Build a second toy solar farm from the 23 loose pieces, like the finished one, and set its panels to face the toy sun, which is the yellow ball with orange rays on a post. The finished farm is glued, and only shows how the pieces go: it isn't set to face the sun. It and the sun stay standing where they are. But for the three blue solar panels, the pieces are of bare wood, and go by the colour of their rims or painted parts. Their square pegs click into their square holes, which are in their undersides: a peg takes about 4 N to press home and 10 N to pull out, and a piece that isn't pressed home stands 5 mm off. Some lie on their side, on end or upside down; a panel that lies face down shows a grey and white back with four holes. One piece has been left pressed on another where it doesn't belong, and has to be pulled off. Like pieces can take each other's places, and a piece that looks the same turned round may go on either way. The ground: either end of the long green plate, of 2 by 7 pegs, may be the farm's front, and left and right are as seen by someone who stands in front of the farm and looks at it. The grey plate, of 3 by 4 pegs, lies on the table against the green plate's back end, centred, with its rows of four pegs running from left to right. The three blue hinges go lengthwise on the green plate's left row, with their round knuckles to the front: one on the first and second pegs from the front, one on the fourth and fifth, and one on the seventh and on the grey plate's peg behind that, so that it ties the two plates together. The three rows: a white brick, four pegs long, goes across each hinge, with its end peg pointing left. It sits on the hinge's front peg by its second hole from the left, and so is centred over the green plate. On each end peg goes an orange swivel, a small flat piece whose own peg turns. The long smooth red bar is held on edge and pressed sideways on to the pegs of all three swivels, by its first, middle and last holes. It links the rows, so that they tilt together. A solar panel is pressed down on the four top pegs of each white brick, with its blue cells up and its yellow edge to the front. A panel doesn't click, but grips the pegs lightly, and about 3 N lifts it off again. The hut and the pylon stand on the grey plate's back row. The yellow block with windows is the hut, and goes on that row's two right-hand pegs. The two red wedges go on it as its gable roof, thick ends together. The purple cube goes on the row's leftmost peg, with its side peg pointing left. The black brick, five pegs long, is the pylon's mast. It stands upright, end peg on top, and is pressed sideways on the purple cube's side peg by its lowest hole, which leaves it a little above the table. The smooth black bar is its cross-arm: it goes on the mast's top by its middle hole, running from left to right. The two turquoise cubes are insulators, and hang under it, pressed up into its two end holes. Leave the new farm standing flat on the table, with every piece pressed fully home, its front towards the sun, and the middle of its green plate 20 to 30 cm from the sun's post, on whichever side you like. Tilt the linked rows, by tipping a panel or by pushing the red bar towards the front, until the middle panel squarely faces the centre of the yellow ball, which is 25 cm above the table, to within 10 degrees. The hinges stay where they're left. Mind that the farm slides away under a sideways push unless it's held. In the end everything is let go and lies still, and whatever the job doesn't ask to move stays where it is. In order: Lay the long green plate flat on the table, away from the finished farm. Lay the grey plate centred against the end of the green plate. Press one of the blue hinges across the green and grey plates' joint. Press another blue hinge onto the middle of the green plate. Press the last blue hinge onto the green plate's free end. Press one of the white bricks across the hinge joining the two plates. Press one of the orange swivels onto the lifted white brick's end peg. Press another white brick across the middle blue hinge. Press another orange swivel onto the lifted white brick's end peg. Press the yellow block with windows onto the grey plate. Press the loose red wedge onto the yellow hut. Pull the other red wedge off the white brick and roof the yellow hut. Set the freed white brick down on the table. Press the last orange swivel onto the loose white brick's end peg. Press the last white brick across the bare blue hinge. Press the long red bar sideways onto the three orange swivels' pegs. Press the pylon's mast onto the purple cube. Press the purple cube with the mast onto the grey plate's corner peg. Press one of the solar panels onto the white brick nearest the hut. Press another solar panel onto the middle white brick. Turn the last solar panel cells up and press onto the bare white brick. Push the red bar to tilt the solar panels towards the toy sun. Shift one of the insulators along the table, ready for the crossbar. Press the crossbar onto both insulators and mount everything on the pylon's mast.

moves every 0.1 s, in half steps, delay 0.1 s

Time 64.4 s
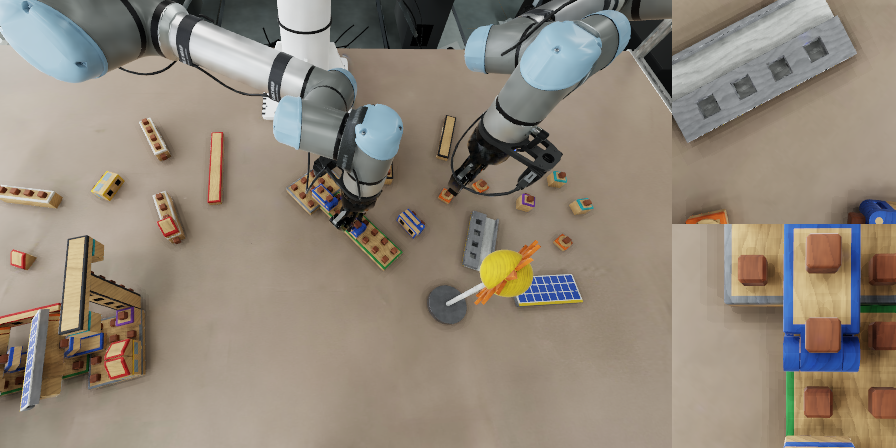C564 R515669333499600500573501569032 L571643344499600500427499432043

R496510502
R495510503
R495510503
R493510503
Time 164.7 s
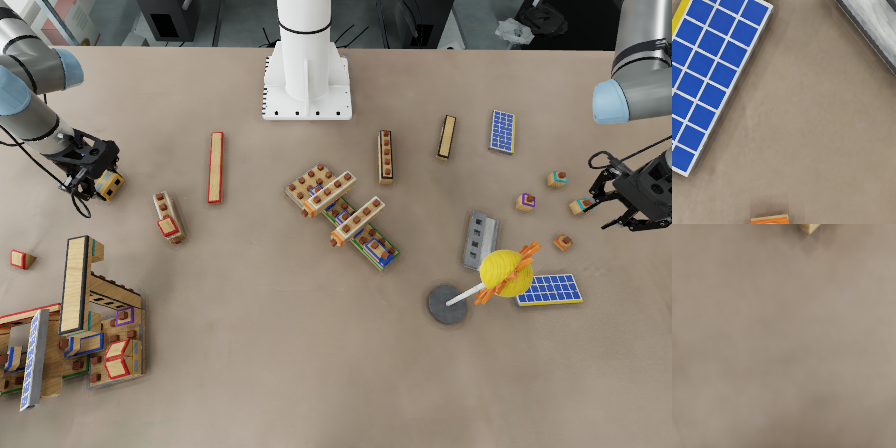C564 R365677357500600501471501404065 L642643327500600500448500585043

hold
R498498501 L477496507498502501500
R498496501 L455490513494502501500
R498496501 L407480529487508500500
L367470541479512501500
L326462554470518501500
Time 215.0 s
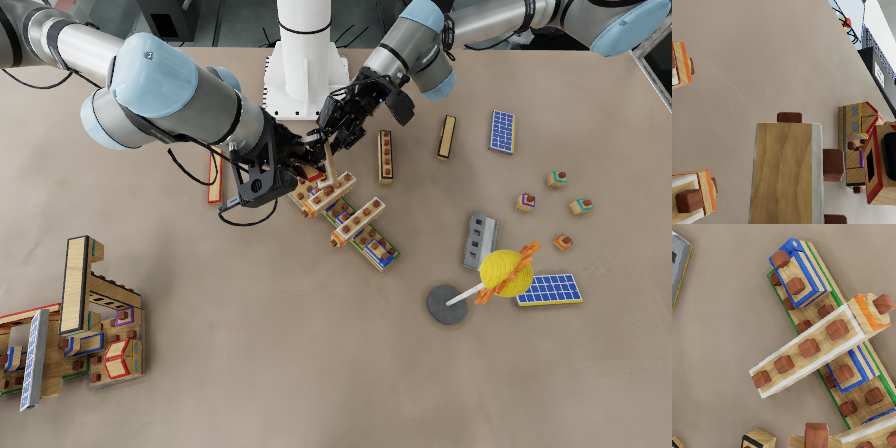C564 R495625338550583524417554486032 L495632354440553440449417478044

hold
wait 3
L522500494502500499490
L544502490503500496490
L589504482507500492490
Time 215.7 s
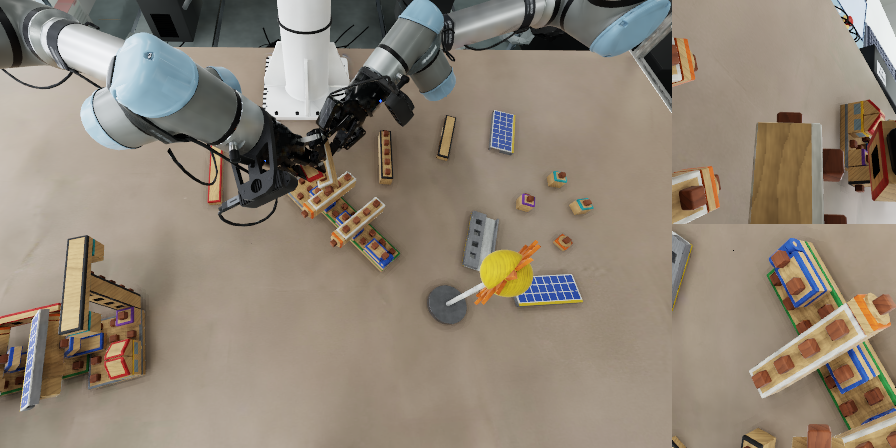C564 R495625338550583524417554486032 L496633354440553440449417477044

L627504473512498488490
R498514519502512508490 L668508466519498480490
R494530538502524514490 L697510462524498475490
R490556576506552531490 L715512459528500471490
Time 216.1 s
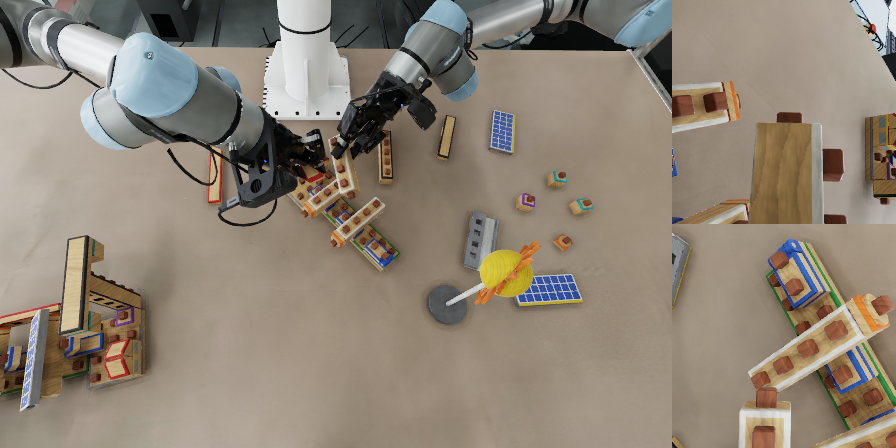C564 R494625338550583523417554487032 L509634351443559443445421473044

R487578608508576545490 L725512457532500469490
R482596630509598560490 L732512458534500468490
R478606645511614570490 L734512457535498466490
R477604642510618573490 L737510458536498465490
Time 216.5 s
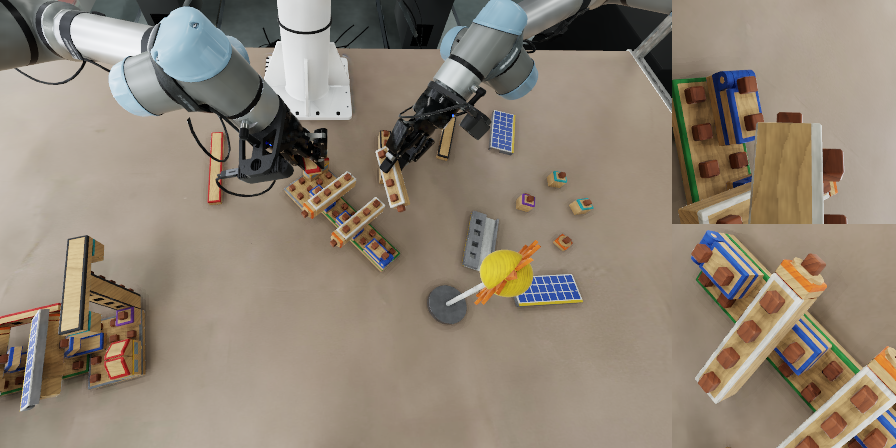C564 R493634349540591513409539513032 L535636346451572451436432464044

R476600631509614571490 L737510458536498465490
R480590607507600561490 L737510458538500464490
R487582584505586553490 L737510458538500464490
R492570557504560536490 L738512460537500462490
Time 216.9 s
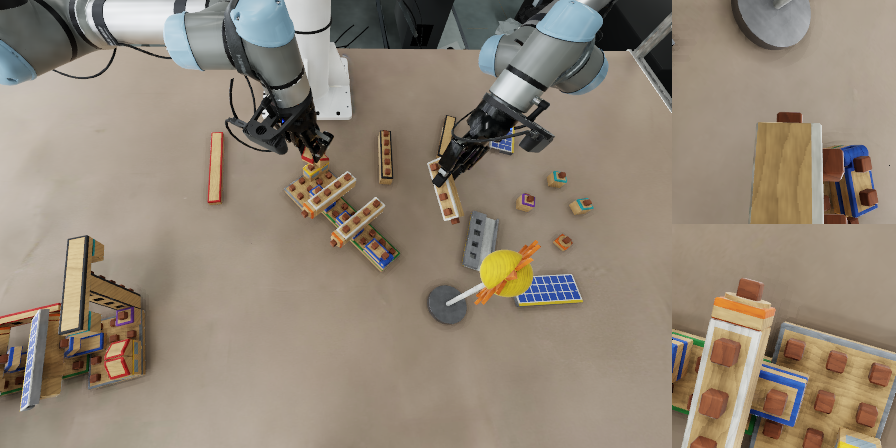C564 R491647364516599504418511557032 L563638341463585463427449455044

R495562536502538523490 L738512460538498464490
R499544521502520513490 L738512460536498465490
R501528511501510506490 L738512460536498465490
R501514506 L733510460535498468490
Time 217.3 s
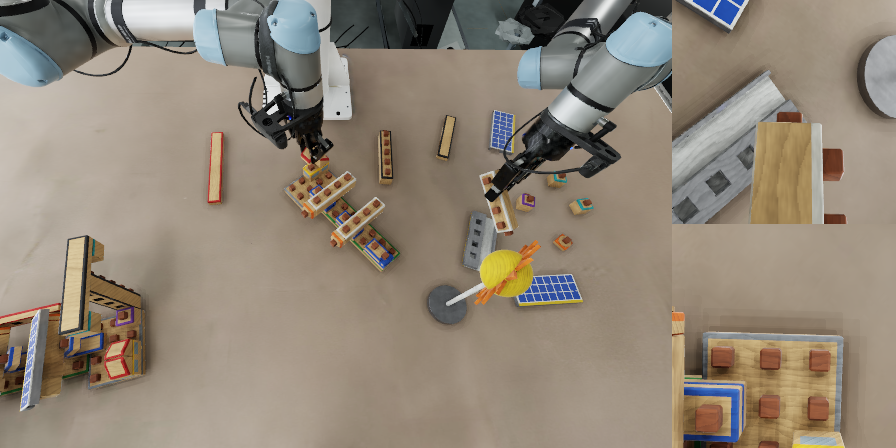C564 R490654369505600503430501572032 L591640336478595477420469449044

R502506504 L729510460534500468490
R504502503 L713508463529500473490
R504500503 L696508464526500476490
R504500503 L668506471520500482490
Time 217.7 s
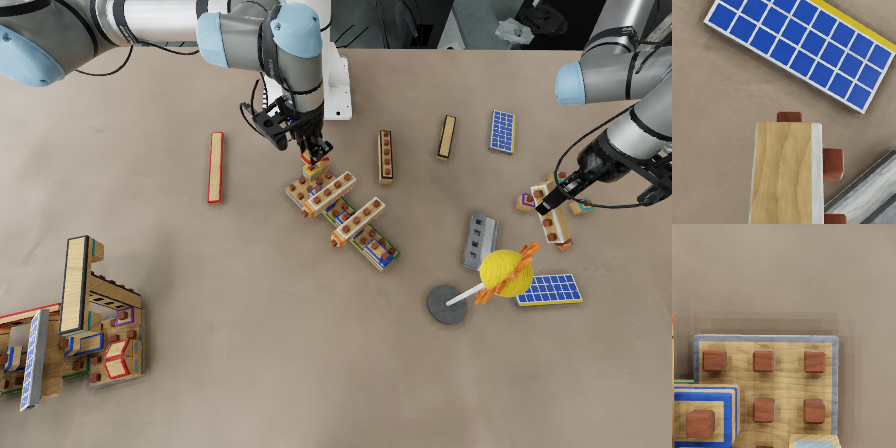C564 R489656370504600503432500573032 L618642331491599491417487446044

L645504473516498483490
L612502480512498488490
L585502484507498492490
L557500489505500496490
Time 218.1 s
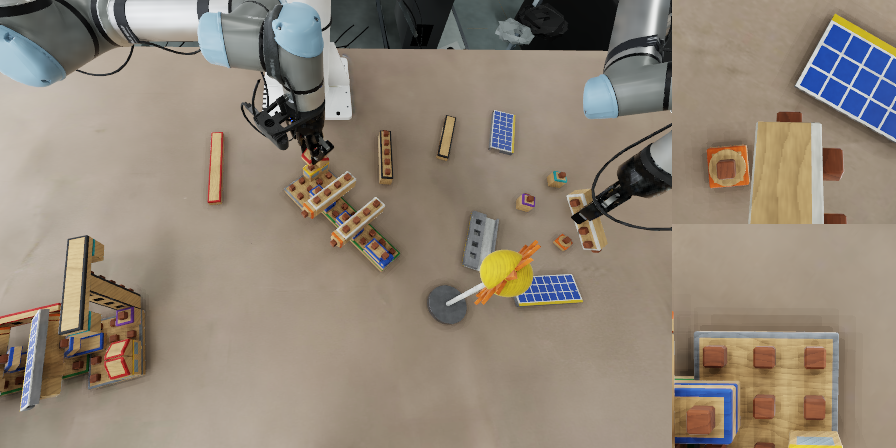C564 R490656370504600503432500573032 L636642328498600498417497445044

L534500493
L518500496
L510498498
L506498499
